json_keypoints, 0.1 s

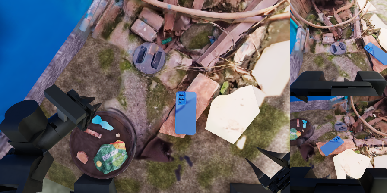R 250 -219 262, 50 53 -68, 72 -70 -1, 40. L 392 238 250, 56 -48 -67, -64 -77 1, 24. Camera 420 37 760, -1 9 -100, 0 -100 -9
{"right": {"points": [189.7, -282.7, 343.6, 228.4, -198.4, 261.8, 271.7, -240.3, 261.3]}, "left": {"points": [324.9, 295.7, 330.5, 378.3, 221.0, 250.0, 406.6, 255.0, 249.5]}}

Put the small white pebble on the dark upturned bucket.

{"done": true}
